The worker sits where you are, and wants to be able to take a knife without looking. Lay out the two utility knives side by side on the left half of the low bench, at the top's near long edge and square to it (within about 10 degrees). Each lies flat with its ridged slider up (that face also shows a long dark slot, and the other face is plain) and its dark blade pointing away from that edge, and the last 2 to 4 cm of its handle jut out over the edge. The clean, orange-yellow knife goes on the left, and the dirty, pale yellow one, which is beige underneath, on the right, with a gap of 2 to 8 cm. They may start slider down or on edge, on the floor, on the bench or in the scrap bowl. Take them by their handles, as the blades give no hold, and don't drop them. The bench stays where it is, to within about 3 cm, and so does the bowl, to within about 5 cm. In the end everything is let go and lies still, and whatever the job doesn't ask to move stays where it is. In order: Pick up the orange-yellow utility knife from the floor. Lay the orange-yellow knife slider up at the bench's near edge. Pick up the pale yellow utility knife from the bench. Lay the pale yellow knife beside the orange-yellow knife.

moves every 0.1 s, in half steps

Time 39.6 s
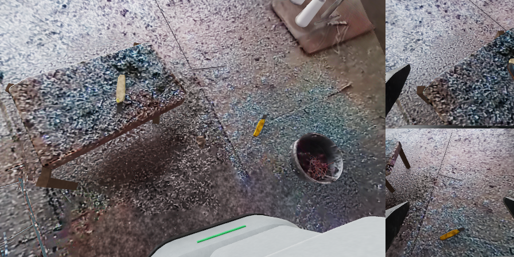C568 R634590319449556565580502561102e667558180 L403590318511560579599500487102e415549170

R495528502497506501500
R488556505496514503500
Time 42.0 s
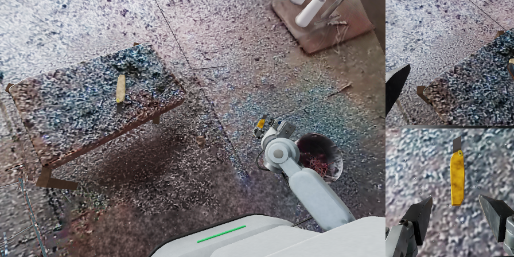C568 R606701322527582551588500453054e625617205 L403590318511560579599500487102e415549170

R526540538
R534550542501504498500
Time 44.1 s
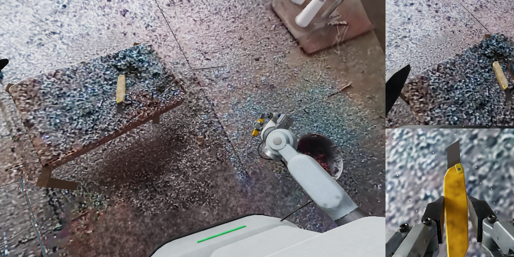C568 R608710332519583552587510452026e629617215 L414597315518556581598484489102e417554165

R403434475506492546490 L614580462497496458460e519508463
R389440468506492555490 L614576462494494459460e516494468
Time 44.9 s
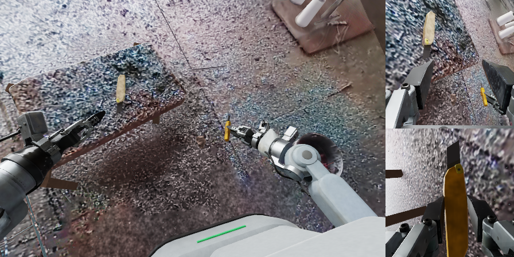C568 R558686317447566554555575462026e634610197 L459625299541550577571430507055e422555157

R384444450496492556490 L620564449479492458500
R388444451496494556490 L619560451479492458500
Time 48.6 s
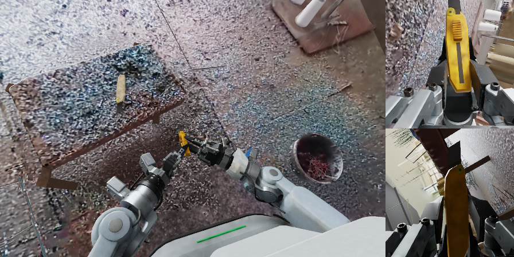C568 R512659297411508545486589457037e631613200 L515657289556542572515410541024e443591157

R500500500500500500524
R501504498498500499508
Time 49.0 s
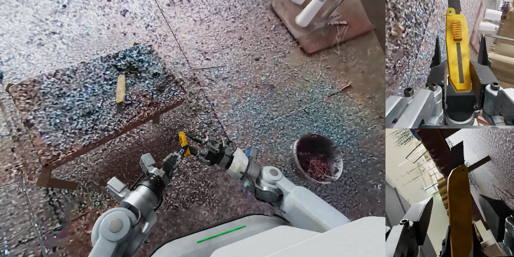C568 R512659297411508545486589457053e631613200 L516657289556543571515410541024e443591157

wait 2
R505502496 L487492500503502504490
R510500494 L472484497504502509490
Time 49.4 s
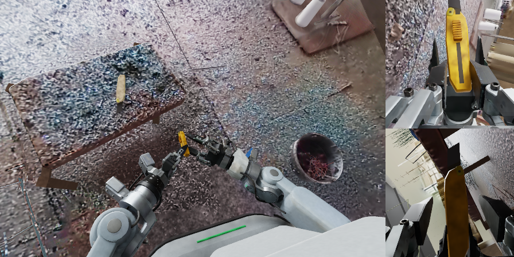C568 R513659296411508545486589457053e632612201 L514656289555543571517410540024e441589157

R518498491e541488521 L450456479510506523490
R522496489e552484526 L439432462516508535490
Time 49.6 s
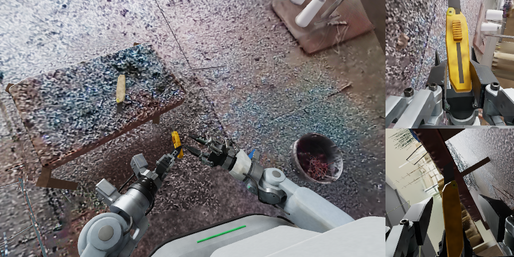C568 R515659296411508546486589457053e636611202 L508651286552545572528411536024e436581155

R519498485 L423422463517506545490
R516494486 L413424464518504552490
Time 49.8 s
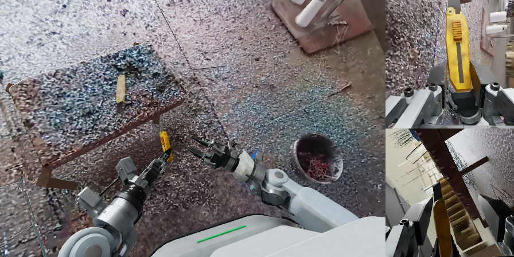C568 R517659295411508545487589457053e640609203 L498644283544549575544415529024e429567153

R523492485 L394446479511500557490
R525490486e540478514 L384468490504496558490
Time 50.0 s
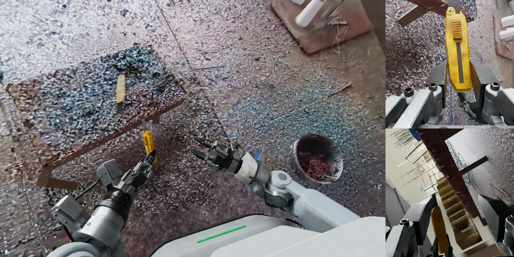C568 R520659293411508545486589457053e642607203 L486639281532555577562426527024e425555153

R525484486e547476517 L372484504500490556490
R523482481 L367494510495486554490
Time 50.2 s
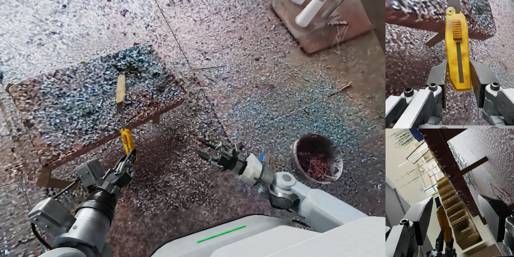C568 R522658293411509545487589457053e646605204 L476639281521560577572437529024e424550152

R523476481 L363502517491484554490
R526478484 L367506519486484554490
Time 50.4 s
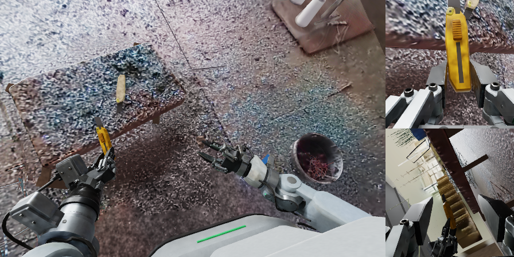C568 R524656290411509545487589457053e649603203 L461640282503566575581454536024e423548153

R527476487e539470507 L375506517482484553490
R530476486e542466510 L379508512479484554490
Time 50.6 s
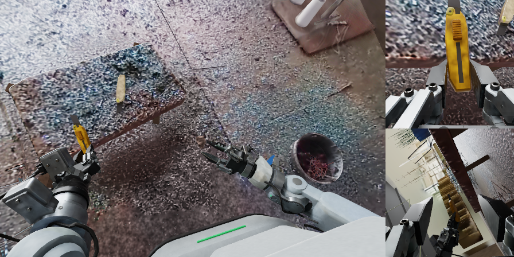C568 R528653289411508545486589457053e654599204 L444641284480570568586479547024e417545165

R520480483 L413508507483490543490
R514484487 L441508501484494532490e451398688
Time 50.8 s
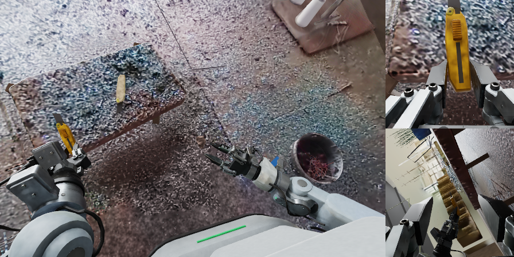C568 R530652288411509545487589457053e656597204 L437641285470570565586491550024e412540176

R509490496 L469506495489498517490
R503496499 L494504499497502505490
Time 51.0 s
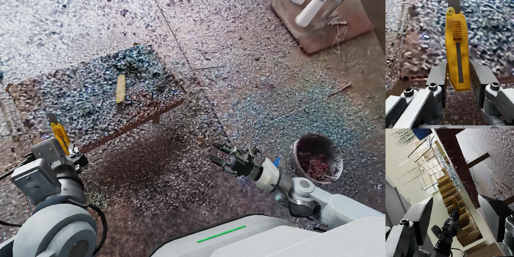C568 R531651287411508545487589457053e657596204 L434642284464570561586499551024e409532191

L498504495e499494511
hold
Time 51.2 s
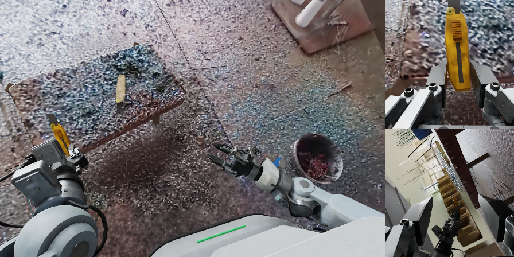C568 R531650287411508545487589457053e657596204 L434642284464570562586499551024e409532191

hold
hold
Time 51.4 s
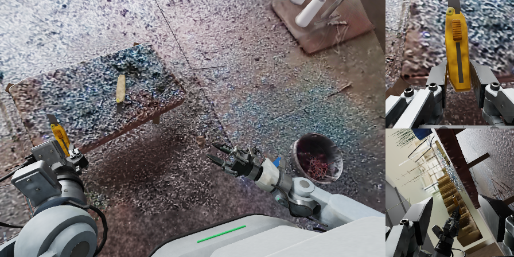C568 R531650287411508545487589457053e657596204 L434642284464570561586499551024e409531192

hold
L498520499
L499540497502500496490
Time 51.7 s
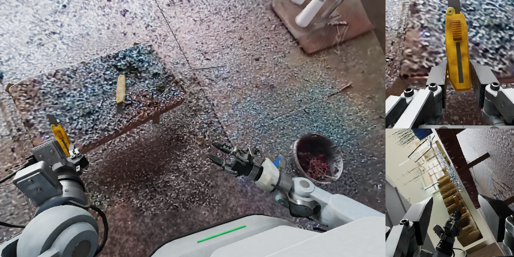C568 R531650287411508545486589457053e657596204 L434644284464570562586498551024e408531196

L501552494e497510555
L499552493
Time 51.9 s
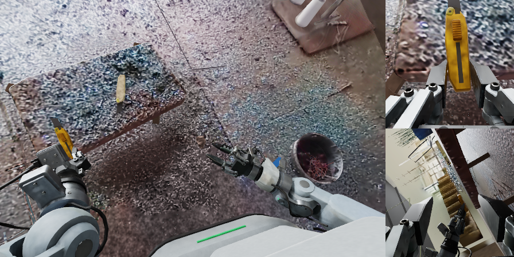C568 R531650287411508545486589457053e657596204 L434649284465570562586497551024e408532201

L501538498
L501524498e499520506
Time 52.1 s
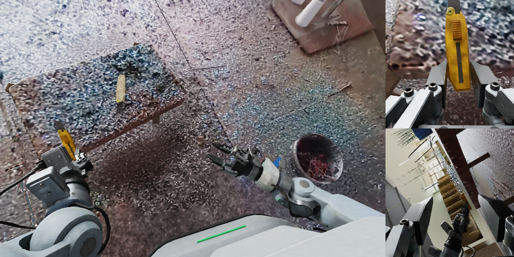C568 R531650287411508545486589457053e657596204 L434652284465570562586498551024e408533205

L498514499e499520488
L498508499
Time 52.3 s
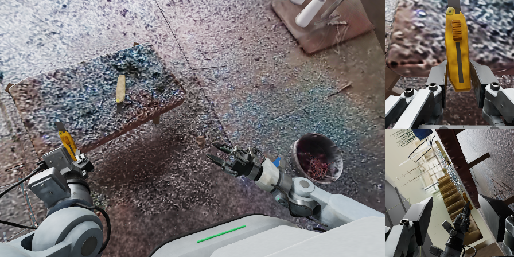C568 R531650287411508545486589457053e657596204 L434654283465571562586498551024e408535204

L499504502500500500531
L501502503502500501531
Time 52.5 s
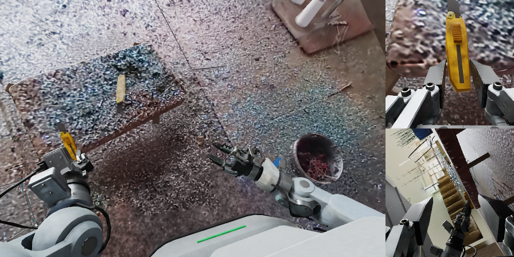C568 R531650287411508545486589457053e657596204 L434654283465570562586498551036e408535205

L501500503502500501526
L501502498500500500509e499504493
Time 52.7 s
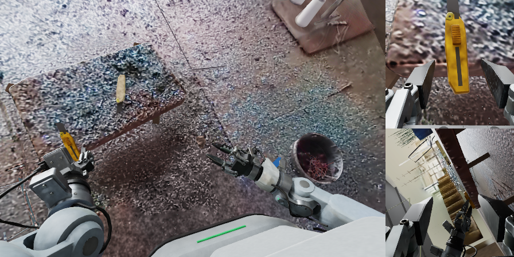C568 R531650287411508545486589457053e657596204 L434654283465570562586498552052e408535205

Le500502491
hold
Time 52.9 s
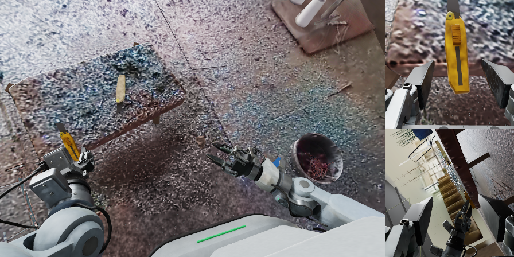C568 R531650287411508545486589457053e657596204 L434654283465570562586497552053e408535204

hold
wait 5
L506484492
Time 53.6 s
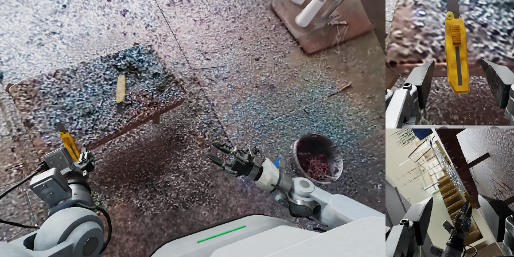C568 R531650287411508545486589457053e657596204 L434654283465570562586498552053e408535203

L514470482
L530450499496506500500
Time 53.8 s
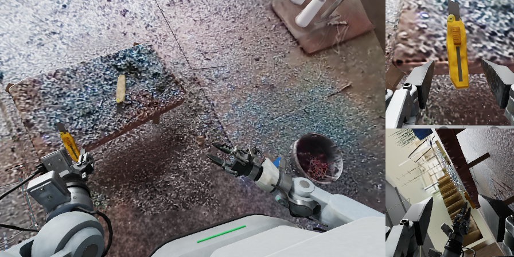C568 R531650287411508545486589457053e657596204 L435650281465571561586499551053e408535198

L537434519491510500500
L543432569488518496500e502486487
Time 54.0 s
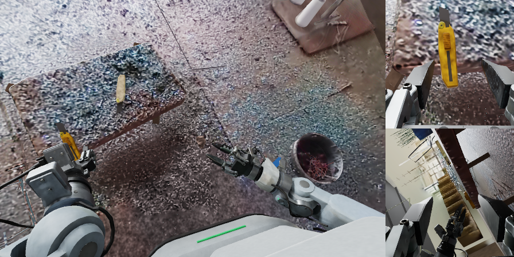C568 R531650287411508545486589457053e657596204 L439645284468575558588502547053e408533195

L550440604484526496500
L551448634480532494500
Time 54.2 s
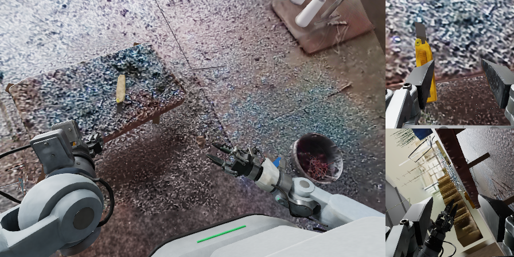C568 R531650287411508545486589457053e657596204 L443641291473578556592503540053e408531199

L553464637476534490500
L549468642473532491500
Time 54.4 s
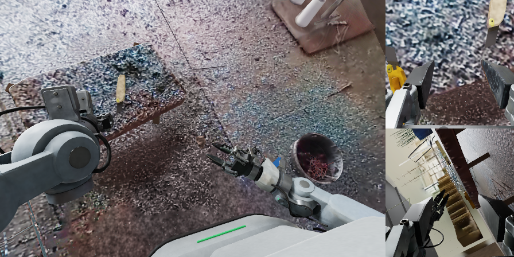C568 R531650287411508545486589457053e657596204 L451639304485585550596502527053e409524212

L550474638471530492500
L537476616479524494500
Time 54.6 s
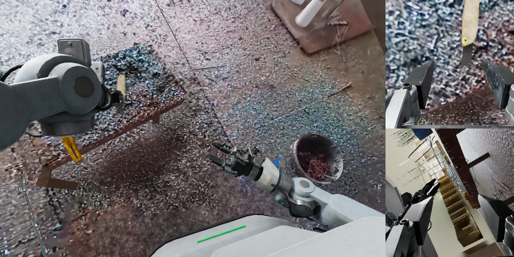C568 R531650287411508545486589457053e657596204 L458636319495592539599500513053e415517230

L524484589484516496500
L510496541489506499500
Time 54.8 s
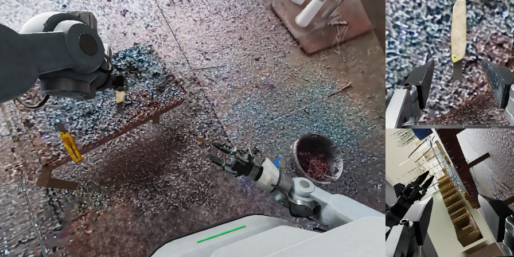C568 R531650287411508545486589457053e657596204 L461635326498594534600499508053e419515237

L500496518
hold
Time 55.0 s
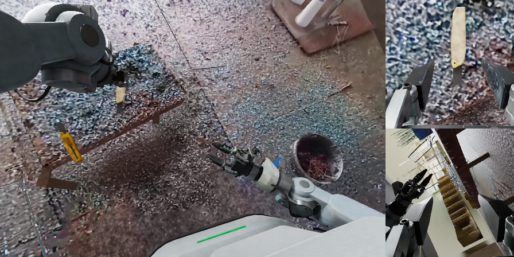C568 R531650287411508545486589457053e657596204 L460635327497594533600500508053e419514239

hold
hold
L502526510
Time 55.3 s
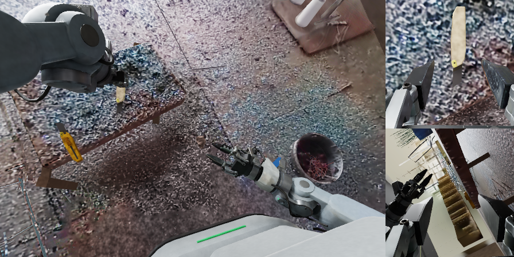C568 R531650287411508545486589457053e657596204 L460635327498594533600500508053e419515239

L504550522502500501500
L502562528
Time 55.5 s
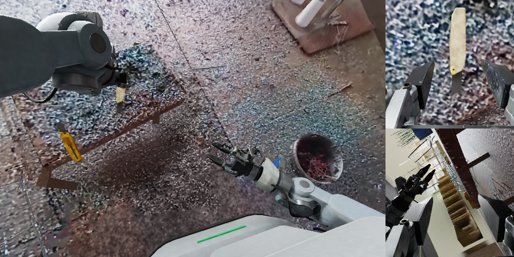C568 R531650287411508545486589457053e657596204 L461641330497594534600500508053e421517244

L501562525501498503500
L498560526
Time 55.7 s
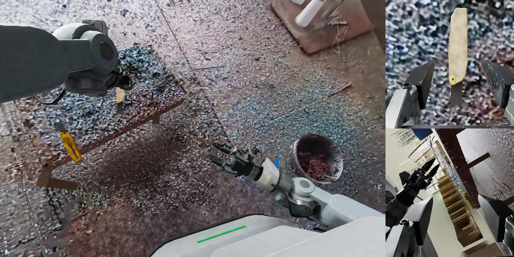C568 R531650287411508545486589457053e657596204 L461648333496594534600501509053e423521248

L499560524
L495540518
